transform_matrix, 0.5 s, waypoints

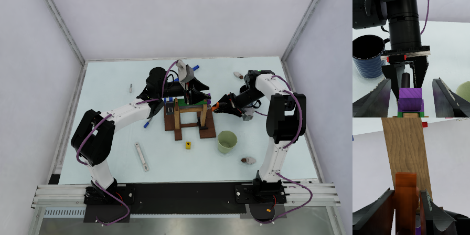R 332 -148 133, -16 75 -64, -98 -7 17, 20. L 325 -93 269, 7 -100 4, -100 -7 0, 36. Camera -185 7 961, 50 2 -87, 0 -100 -3
right matrix: -0.084 -0.983 -0.160 0.332 -0.658 -0.066 0.750 -0.148 -0.748 0.169 -0.642 0.133; gripper: 0.020
left matrix: 0.001 -0.998 0.068 0.325 0.042 -0.068 -0.997 -0.093 0.999 0.004 0.042 0.269; gripper: 0.036

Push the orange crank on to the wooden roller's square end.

right matrix: -0.028 -0.994 -0.107 0.328 -0.657 -0.062 0.751 -0.144 -0.753 0.092 -0.652 0.147; gripper: 0.001
